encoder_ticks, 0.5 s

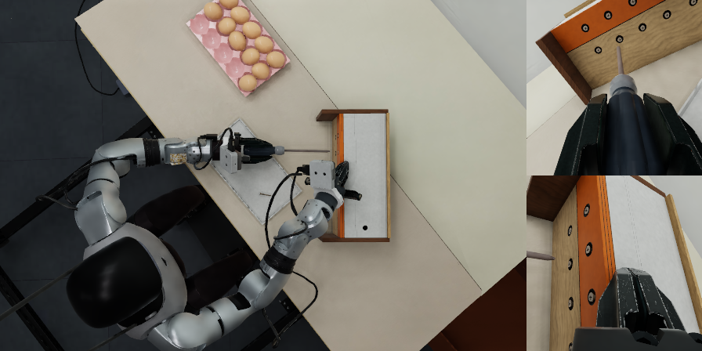R joints -64 -16 19 30 -14 32 28, 475 -53 130, 79 35 -50, 60 -57 56, 0. L joints -22 44 -35 8 -14 -16 0, 353 75 68, 82 -57 -6, -53 -72 -45, 26. Camera 288 -3 1221, 2 3 -100, 83 -56 0
1323,1867,2262,2393,1886,2414,2362,0,1803,2545,1647,2136,1893,1866,2050,26

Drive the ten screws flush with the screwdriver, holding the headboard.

1332,1872,2266,2398,1889,2425,2373,0,1852,2460,1769,2069,1291,2064,1933,0
